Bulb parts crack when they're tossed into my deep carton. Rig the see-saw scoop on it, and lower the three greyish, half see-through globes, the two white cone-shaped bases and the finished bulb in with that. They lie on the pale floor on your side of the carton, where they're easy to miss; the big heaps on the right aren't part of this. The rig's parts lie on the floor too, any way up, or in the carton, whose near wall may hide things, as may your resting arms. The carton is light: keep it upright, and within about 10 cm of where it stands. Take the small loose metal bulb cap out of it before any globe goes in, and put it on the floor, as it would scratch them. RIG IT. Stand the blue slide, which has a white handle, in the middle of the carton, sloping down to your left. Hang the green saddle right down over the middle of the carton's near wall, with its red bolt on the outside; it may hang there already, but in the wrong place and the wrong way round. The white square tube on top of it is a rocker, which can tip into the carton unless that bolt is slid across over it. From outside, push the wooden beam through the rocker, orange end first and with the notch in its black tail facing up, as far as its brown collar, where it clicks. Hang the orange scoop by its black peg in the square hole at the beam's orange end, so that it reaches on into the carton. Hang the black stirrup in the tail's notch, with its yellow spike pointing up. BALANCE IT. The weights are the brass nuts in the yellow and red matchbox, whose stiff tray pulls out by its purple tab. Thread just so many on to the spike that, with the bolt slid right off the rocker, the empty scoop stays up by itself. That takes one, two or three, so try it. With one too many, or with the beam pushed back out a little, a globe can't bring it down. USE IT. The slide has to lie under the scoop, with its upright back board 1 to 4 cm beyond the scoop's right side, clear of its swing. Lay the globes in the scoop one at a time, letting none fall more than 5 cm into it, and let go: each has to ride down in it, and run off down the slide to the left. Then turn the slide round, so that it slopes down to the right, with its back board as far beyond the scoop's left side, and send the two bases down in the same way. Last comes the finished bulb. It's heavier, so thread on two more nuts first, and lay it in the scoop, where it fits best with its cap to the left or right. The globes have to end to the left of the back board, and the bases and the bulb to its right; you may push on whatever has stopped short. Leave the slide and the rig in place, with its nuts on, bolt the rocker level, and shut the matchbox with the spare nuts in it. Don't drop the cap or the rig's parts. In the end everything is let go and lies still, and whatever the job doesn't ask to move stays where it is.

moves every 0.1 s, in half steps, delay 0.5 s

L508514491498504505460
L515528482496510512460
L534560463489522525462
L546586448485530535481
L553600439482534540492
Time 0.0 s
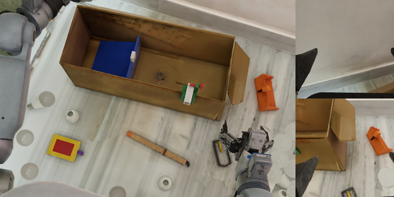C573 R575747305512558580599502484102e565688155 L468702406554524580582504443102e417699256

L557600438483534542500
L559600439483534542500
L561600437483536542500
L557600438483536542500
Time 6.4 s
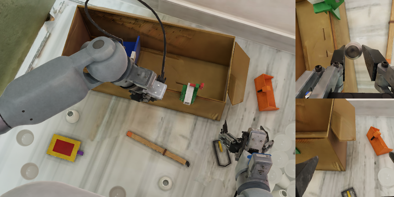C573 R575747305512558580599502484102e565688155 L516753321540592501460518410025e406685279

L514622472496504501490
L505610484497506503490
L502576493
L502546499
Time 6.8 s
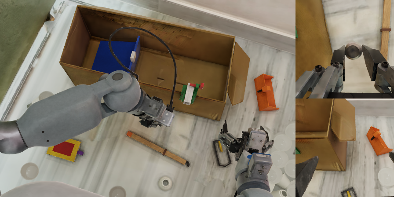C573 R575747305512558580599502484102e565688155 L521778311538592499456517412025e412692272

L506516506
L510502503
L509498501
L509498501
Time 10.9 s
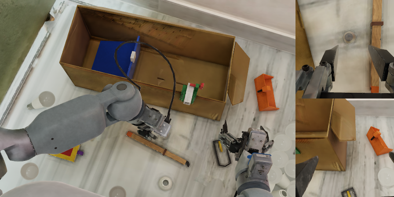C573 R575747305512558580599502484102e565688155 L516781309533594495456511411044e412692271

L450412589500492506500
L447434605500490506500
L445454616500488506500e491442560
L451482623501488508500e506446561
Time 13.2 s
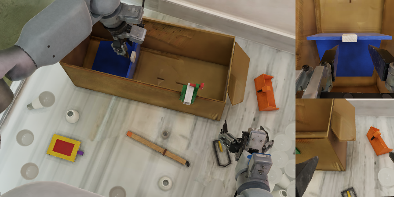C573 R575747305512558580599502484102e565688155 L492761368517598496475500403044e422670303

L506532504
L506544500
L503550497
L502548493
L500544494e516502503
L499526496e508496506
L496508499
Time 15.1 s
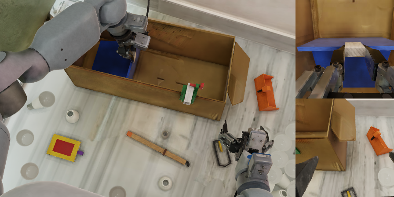C573 R575747305512558580599502484102e565688155 L494773368517598496475500403026e427672303

hold
L507472496496500495490
L516444490494498489490
L566440482493498481490
L612450468492498477490
L636476459495502491490
L633494463502504506490
L626520472509506514490
L613542478511506520490
L562548485505502515490e587492502
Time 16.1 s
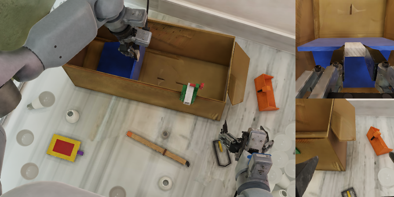C573 R575747305512558580599502484102e565688155 L505764364528596491477498403026e429672303

L522542497
L487524513
L496506506
L496504501
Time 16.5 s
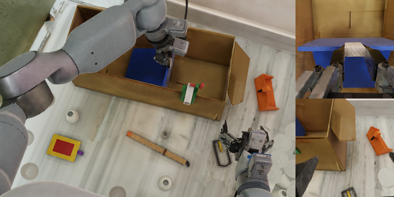C573 R575747305512558580599502484102e565688155 L530769358519598495475500403026e445673304

L496504501
L496504501
L496504501
L496504501
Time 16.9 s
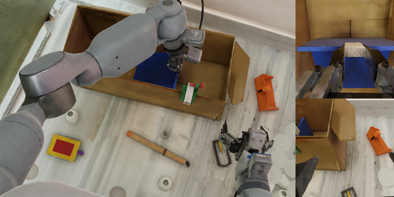C573 R575747305512558580599502484102e565688155 L533773357517598495474499403026e454673304

L496504501
L496504501503500501520
L496504501503500501520
L497504499500500500516
L503498501500500500505
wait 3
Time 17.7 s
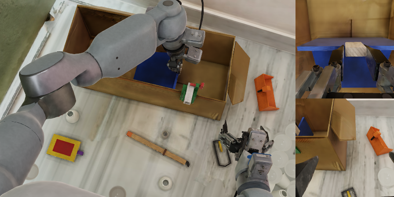C573 R575747305512558580599502484102e565688155 L532774357517599496475500403041e454673304

L498476501
L494454502
L494448506
L496452506
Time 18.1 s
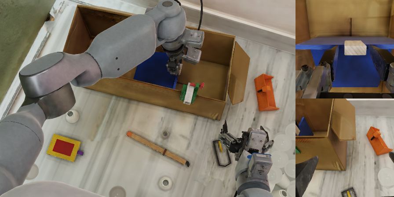C573 R575747305512558580599502484102e565688155 L532774357516599496475500403045e454673304

L498474501
L499490503
hold
L496500499
L496502499
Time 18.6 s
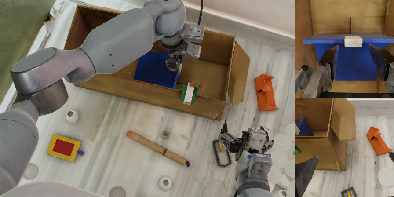C573 R575747305512558580599502484102e565688155 L531766357516599495475499403045e450671306

hold
hold
hold
L500500500500500500483
L500498500500500500483
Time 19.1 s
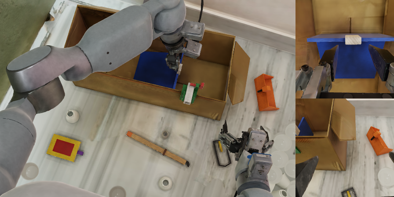C573 R575747305512558580599502484102e565688155 L531764358517599496475500403045e449671306

L500498500500500500487
hold
hold
hold
hold
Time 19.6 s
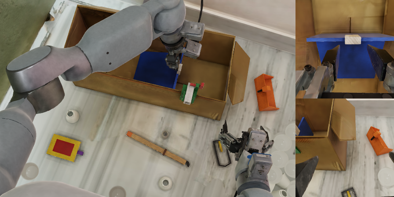C573 R575747305512558580599502484102e565688155 L531764358517599496475500403032e449671306

L503496501e501498502
L515492499501502497500e502492506
L528482497502506495500e502482512
L540474495504508494500e504474518
L549468494504510492500e508466523
L551464489504512492500e509458526
L548464486504512494500e510452528
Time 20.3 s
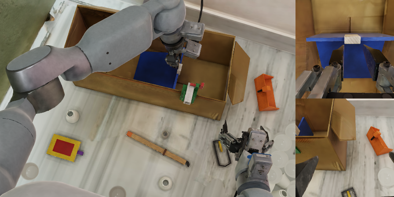C573 R575747305512558580599502484102e565688155 L532764357517598495474500403028e449670307

L544468481504512494500e510446528
L535474478503510497500e508442529
L520478478502508499500e509438526
L507484483e507436525
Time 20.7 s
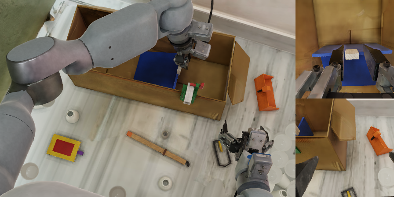C573 R575747305512558580599502484102e565688155 L541758355522597495469502405028e450663311

L494490487501502504500e506434523
L480494492500498506500e507434521
L470496500501496508500e506434517
L461500505501494510500e505438515
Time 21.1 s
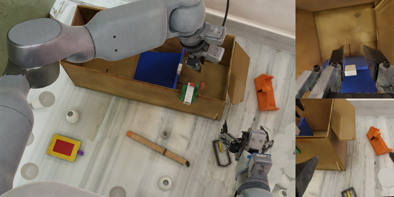C573 R575747305512558580599502484102e565688155 L549752349526596494463504407028e451652316

L457502511503492509500e504442511
L458500512503492508500e503446509
L457500515503492508500e502454506
L460500518503492508500e501462504
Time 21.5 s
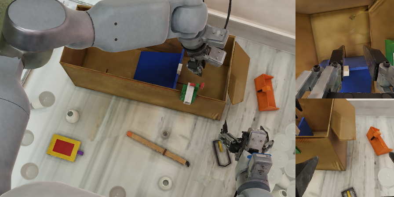C573 R575747305512558580599502484102e565688155 L547751346523597493465501406028e452640320

L469500515502492506500e501472502
L482498510e501484502
L495498504e500492500
hold
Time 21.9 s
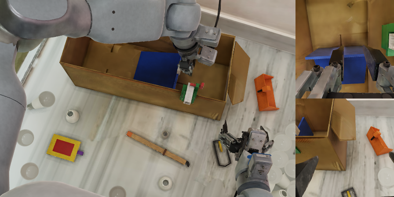C573 R575747305512558580599502484102e565688155 L538752348518598495471500404028e453630322

hold
L503498501
L503498501
hold
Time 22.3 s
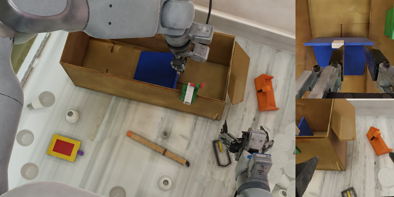C573 R575747305512558580599502484102e565688155 L534752349516599496475500403028e453625323

L506484492
L509468482
L521432457
L527406438500500500500
L533410429e509418497
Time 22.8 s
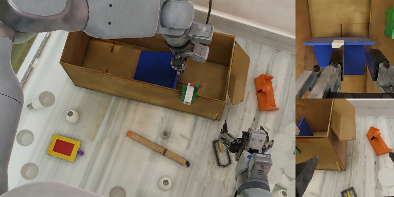C573 R575747305512558580599502484102e565688155 L534752349516599496475500403028e452624323

L532428434e525416492
L515472459
L511506475501502504500
L504514486e524492496
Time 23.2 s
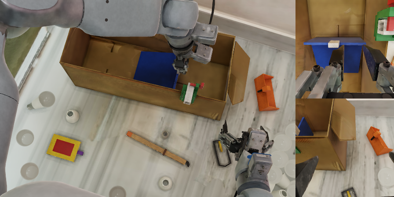C573 R575747305512558580599502484102e565688155 L536740342515599496476500403028e451618323

L503506490e518488496
L498500505
hold
hold
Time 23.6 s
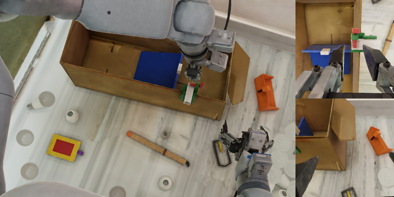C573 R575747305512558580599502484102e565688155 L541732333515599496476500403028e454607322

hold
L502518499
L506534500502500499500
L506548498
